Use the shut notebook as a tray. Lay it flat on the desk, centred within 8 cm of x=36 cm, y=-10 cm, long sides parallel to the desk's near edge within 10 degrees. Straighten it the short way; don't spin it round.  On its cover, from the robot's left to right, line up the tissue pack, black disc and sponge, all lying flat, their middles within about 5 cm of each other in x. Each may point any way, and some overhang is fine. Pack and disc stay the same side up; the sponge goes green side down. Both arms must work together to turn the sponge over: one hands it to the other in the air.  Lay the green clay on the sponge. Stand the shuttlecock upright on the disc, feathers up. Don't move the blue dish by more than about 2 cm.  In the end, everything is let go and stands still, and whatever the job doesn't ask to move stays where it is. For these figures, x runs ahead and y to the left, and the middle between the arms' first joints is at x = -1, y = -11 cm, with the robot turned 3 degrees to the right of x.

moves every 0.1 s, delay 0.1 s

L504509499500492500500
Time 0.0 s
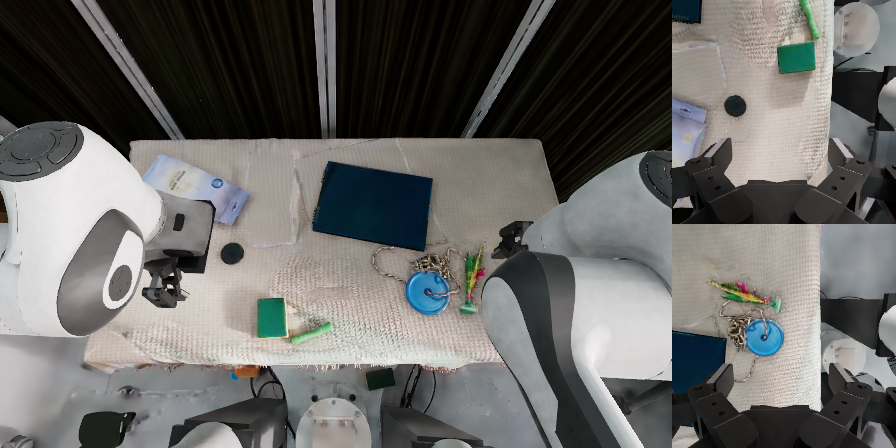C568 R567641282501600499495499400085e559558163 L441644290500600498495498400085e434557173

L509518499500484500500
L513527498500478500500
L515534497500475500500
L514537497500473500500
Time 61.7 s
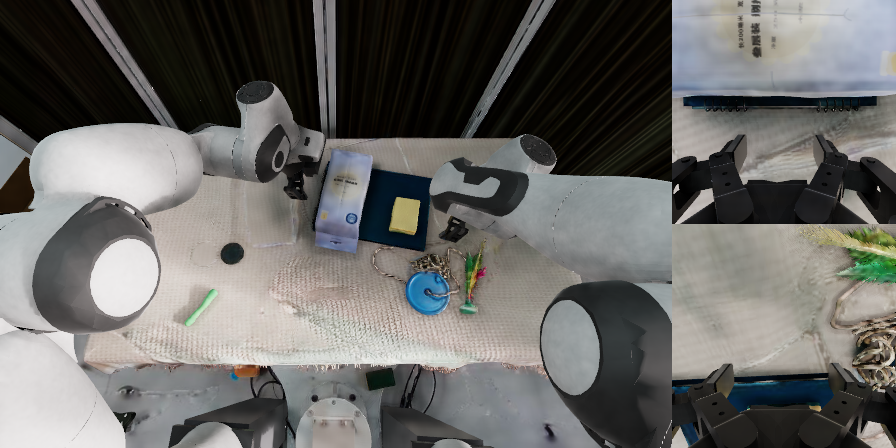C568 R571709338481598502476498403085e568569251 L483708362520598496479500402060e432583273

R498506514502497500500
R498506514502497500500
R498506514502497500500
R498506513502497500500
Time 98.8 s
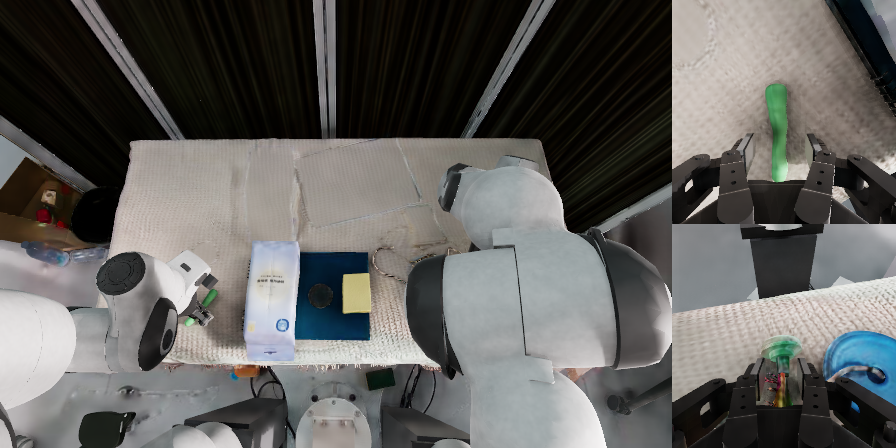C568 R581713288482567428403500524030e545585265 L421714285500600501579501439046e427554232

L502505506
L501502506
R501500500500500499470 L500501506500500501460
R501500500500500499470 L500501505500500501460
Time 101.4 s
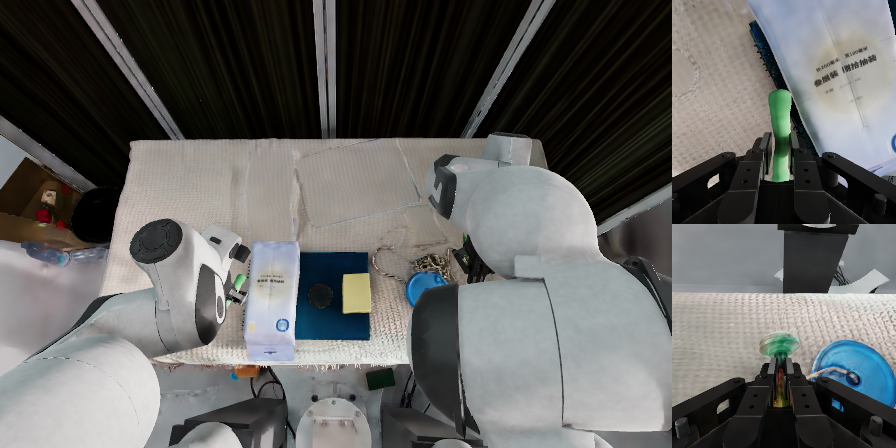C568 R581701296499577437400498499007e543573254 L445694289502600498590497456016e450551208

R494490500510487505494 L528489497502491503490
R495490501511486505494 L535492497501490502490
R494491499509489505494 L527494497501492502490
R494491498509489506494 L528495498501491501490
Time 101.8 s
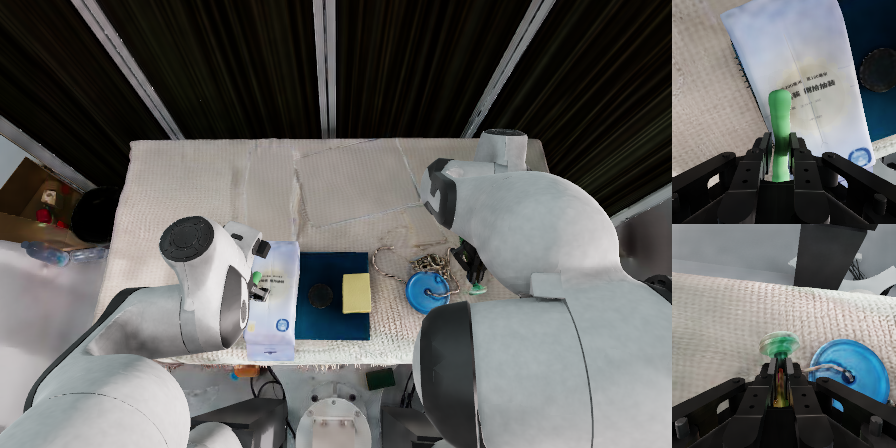C568 R580699298505582443401497487007e543569249 L456692289501600499593499463016e453552203

R495491499509487507494 L529497499501490501490
R495491501510486507494 L535498499500489501490
R495493499508489506494 L527499499500492501490
R494492499508488507494 L530500499500492501490
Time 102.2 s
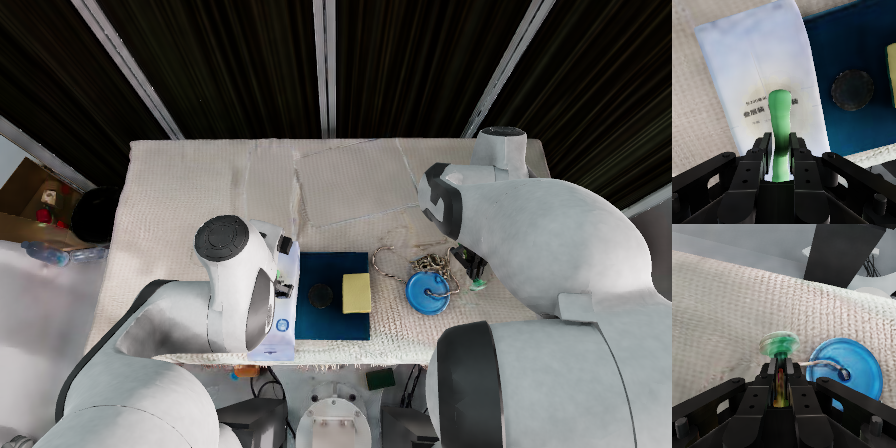C568 R580696300509586450403496475007e544565244 L467690290501600500595500470016e455552202

R494493500509487507494 L532501500500491500490
R494492501510485508494 L537501501499490500490
R494493499508489507494 L527502501499492501490
R493493499508488507494 L527503502499492501490
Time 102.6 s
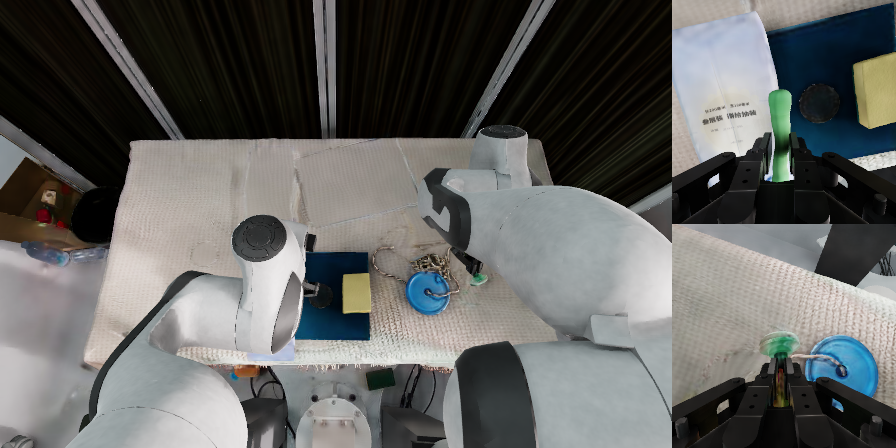C568 R579695303512589457407495464007e546562240 L480690290501600501597499478016e456552203

R493493500508487508494 L527505504499491502490
R493493501509485508494 L531506505499490502490
R493495499508488507494 L523506505499493501490
R493495499508488508494 L524510506500494501490
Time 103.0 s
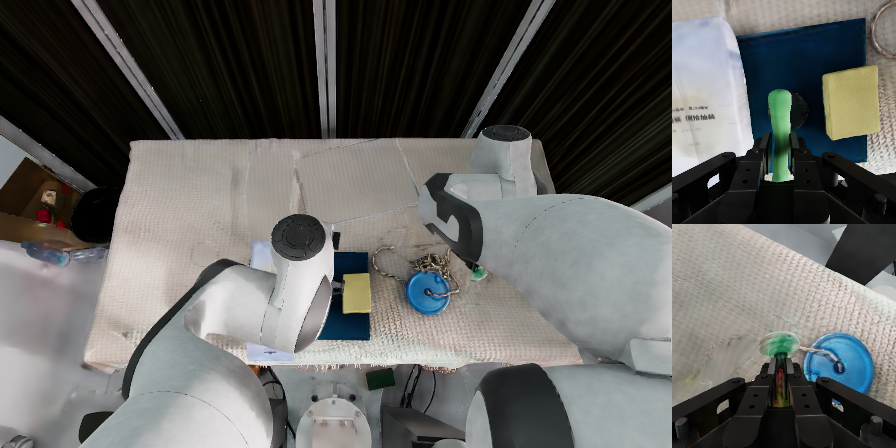C568 R579693305513592464412494453007e549560237 L491690290501600500599499485016e457552208

R493495499508487509494 L526515507500493501490e484500548
R493494501508485510494 L524514508501494500490
R494495499506489508494 L522513506500495498490e501503530
R495497496505493506494 L516510504499496497490e509504514
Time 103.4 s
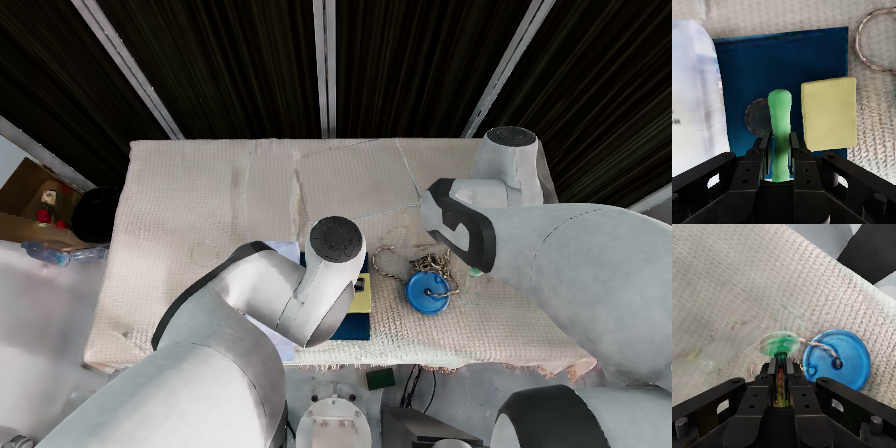C568 R578691307511595471419492442007e551558233 L502693291499600501600501491016e456553217

R496498495504495504494 L505509503499497499490
R496498497505493505494 L506516502500497502490
R495498499505490507494 L508522501500498503490
R494497500506489508494 L508526503501498505490
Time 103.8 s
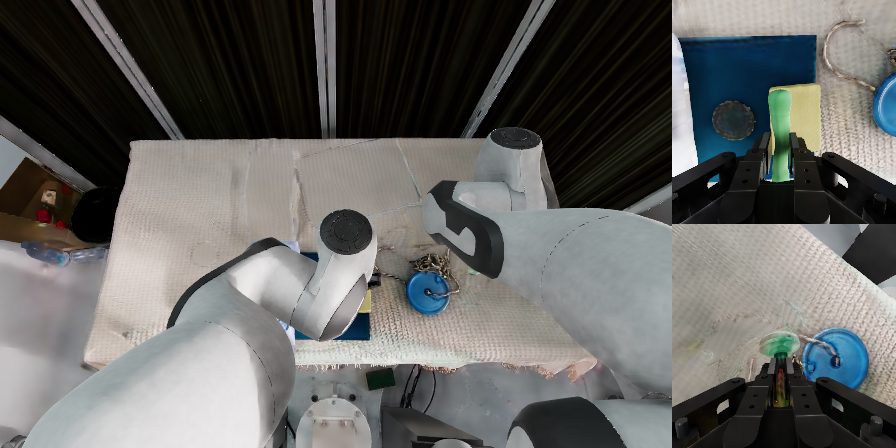C568 R577691308510596474422492439007e553557232 L510692291506600499600494495016e457553220

R494497499506490508494 L503529504501499507490
R495497499505492507494 L498529505501499508490
R495497497504494507494 L492527506500500508490
R495497500506490508494 L486524505500501507490
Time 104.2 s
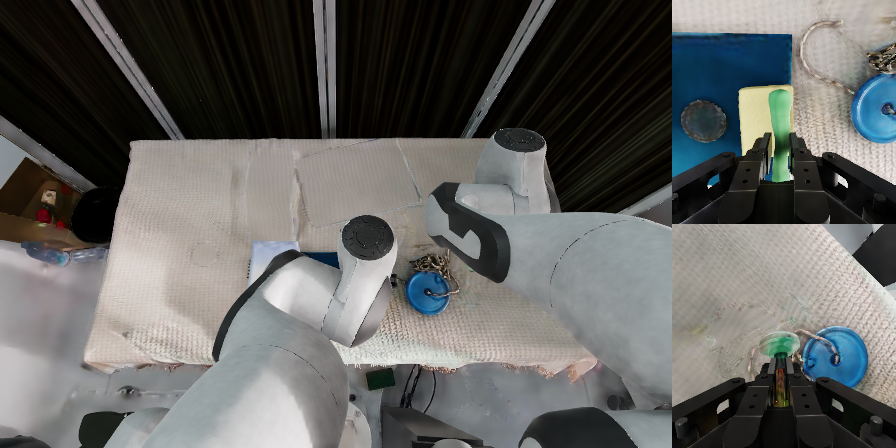C568 R577690309509597478428491431007e554556230 L518695292506600501600494498016e467556217

R494496502508488510494 L481521504499501507490
R493496503508486511494 L479519502498501506490
R491495502508486512494 L479518501498501505490
R490495503508486512494 L480517500498501505490
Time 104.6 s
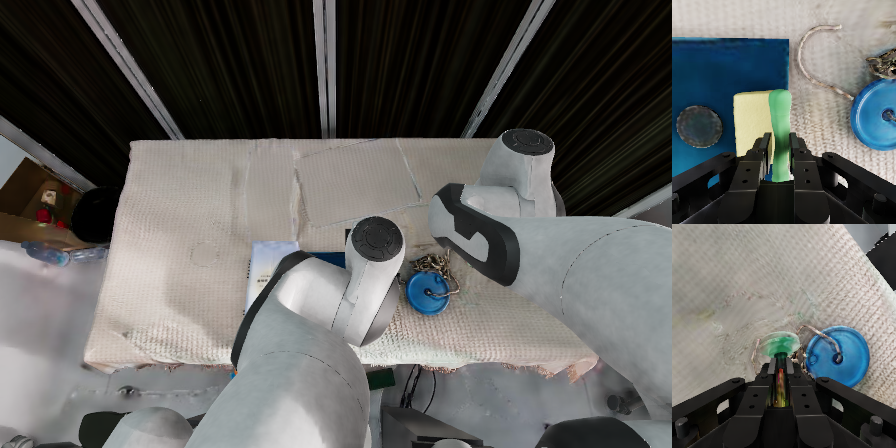C568 R577689311507598483436491423007e555555229 L519696293504600502600496498016e470558216

R489495503509486512494 L480517499498501505490
R490497502508489510494 L482516499499501505490
R491498499506493508494 L487512499499501504490
R492499496504496506494 L493507499
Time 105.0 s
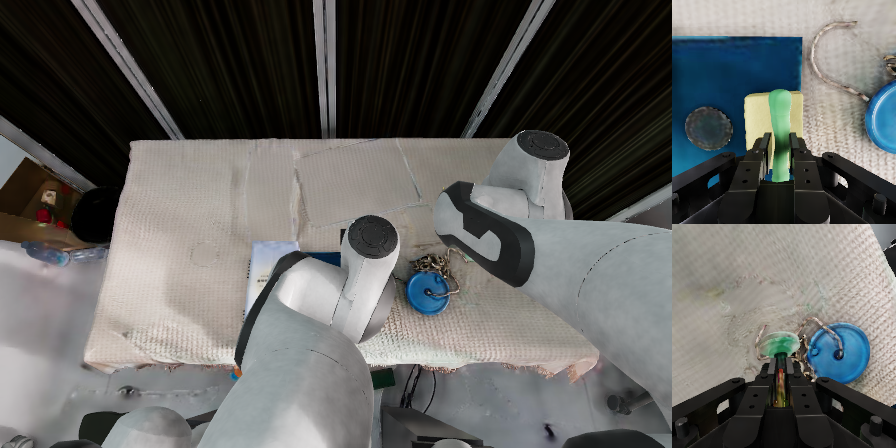C568 R576688314502599489447492416007e557555227 L515699293501600500600499498016e473559217

R493499496503498505494 L497503499
R493499496503499505494
R494499496503499505494 L502497500
R495499496502499504494 L502497500
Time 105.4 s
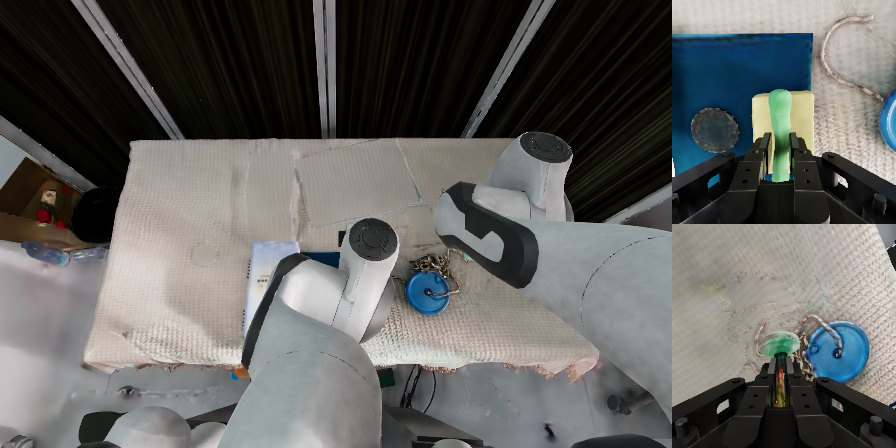C568 R575688314500600491449492415007e558554226 L513701293499600500600501497016e475560216

R497499496 L502497500
R498499498 L502497500
L502497500
L502497500
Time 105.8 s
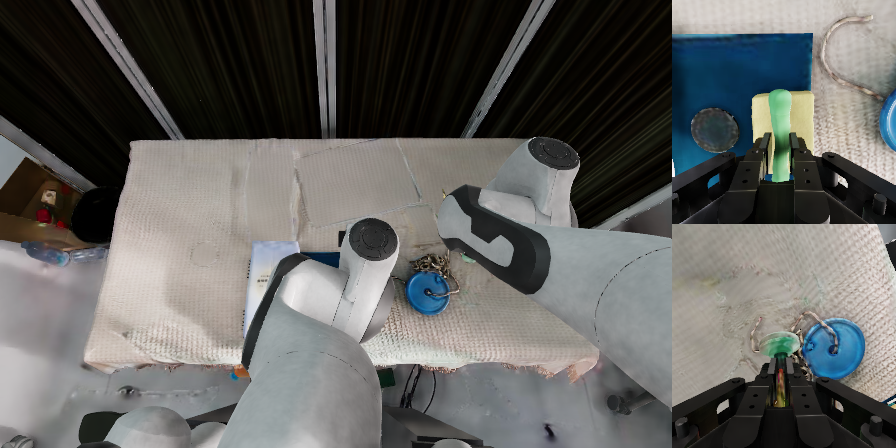C568 R574688312497600492449492414007e559554225 L513701293499600500600501497016e475560216

L501497499
L501498499
hold
R501501501
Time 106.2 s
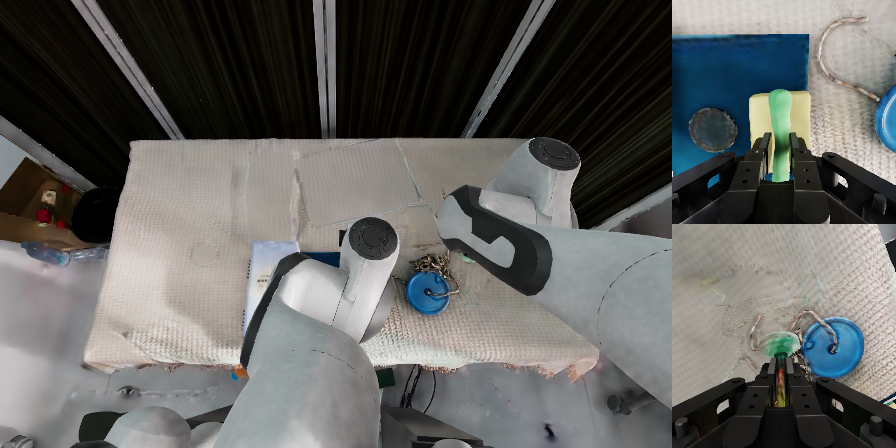C568 R574688312497600492450492414007e560554224 L514701293500600500600500497016e474560216

R501501501
R501501501 L498501499
R501501501 L498501499
R501501501 L498501499
R501501501
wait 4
R500500502
hold
hold
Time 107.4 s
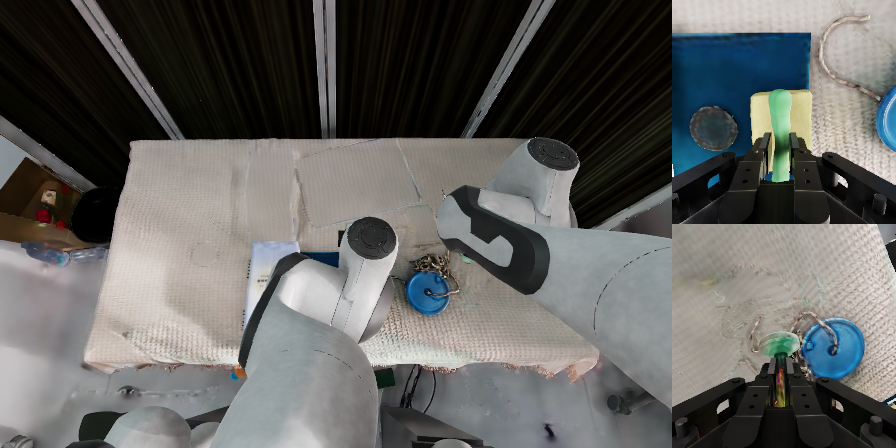C568 R574688312497600492450492414007e559554225 L513701292500600499600500498016e474560217

hold
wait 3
R492500496501494504494 L501503501501499500490
R486500492502487509494 L502506502
R480500488503481512494 L502510503501498500490
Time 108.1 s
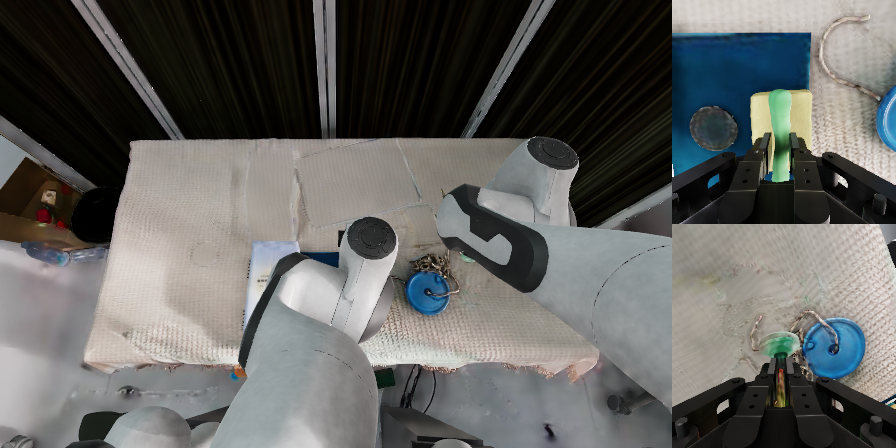C568 R573688313495600492453491412007e559554225 L513701292500600499600500498016e474560217

R478499484503479514494 L503513503
R476498481503478516494 L502512504
R476496480503477517494 L502510506
R475495478502477517494 L502508506502499500525
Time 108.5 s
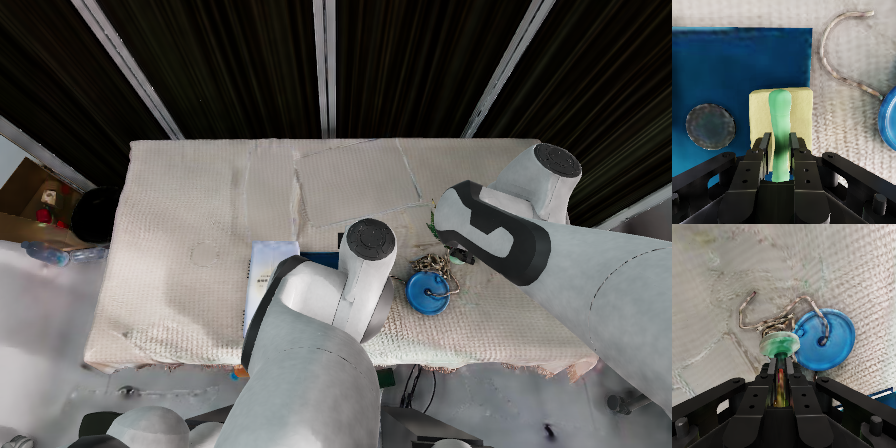C568 R566689311484598493474489404007e559554225 L513702292500600499600500499016e475560217

R475494477502477518494 L503507506502499500525
R475494477501477518494 L503506506502499500524
R476494478500476518494 L503506506502499500516
R478494479499478516494 L497491505501499500540
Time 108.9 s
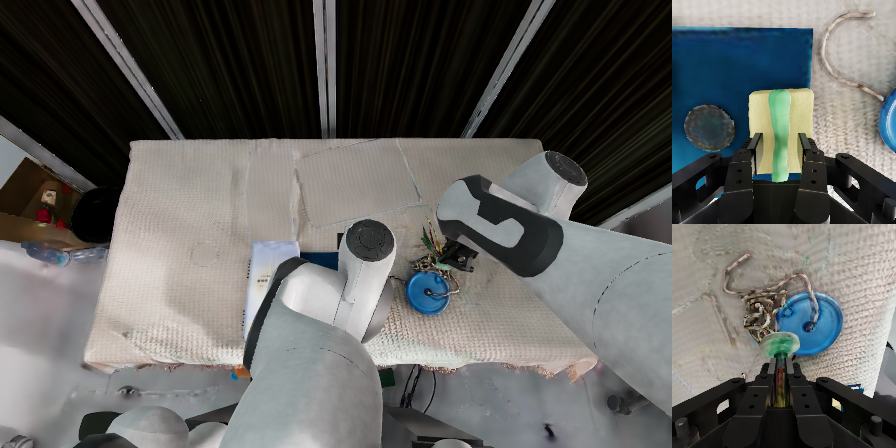C568 R559689306471595489499488401007e560553224 L514703292501600499600499499040e475560217

R481494482498480515494 L492476504501499501540
R484494486498483513494 L488463503500500500540
R485495489497484512494 L480460496499499499536
R485497490497484511494 L479465488497498498527e431473506
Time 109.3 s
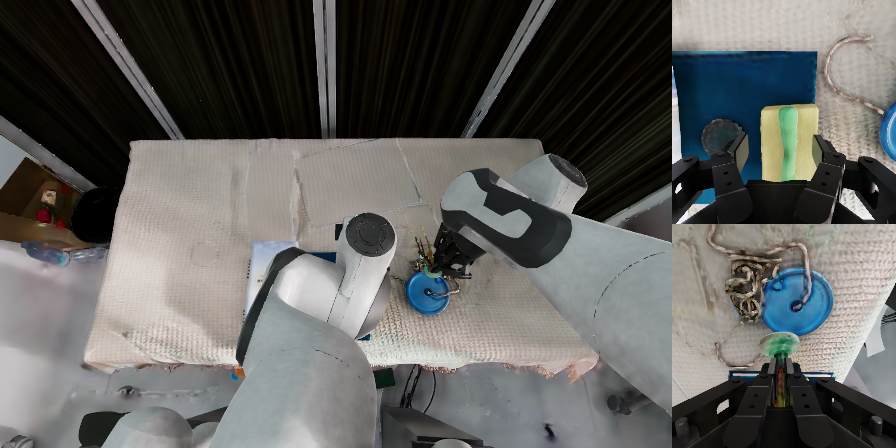C568 R553688302461590481518488402007e559554225 L510695298497600505600503498066e471558216

R489498493497488508494 L477478479494497497519e438478506
R489499493497488508494 L475487474492498497511
R493499494498491506494 L480495474493498498500
R487499493497490507494 L474492478495499500500
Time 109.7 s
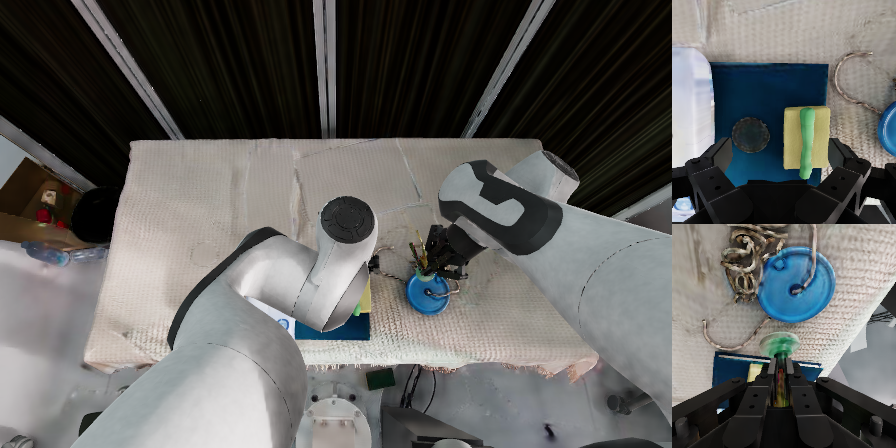C568 R550688300458587476529488405007e558555227 L504687298500600504600500499085e459553214

R481498491497488508494 L469486482496500501500
R475498489496486510494 L460479486497500502500
R467499490496486509494 L456474489
R461500491495487508494 L454473489
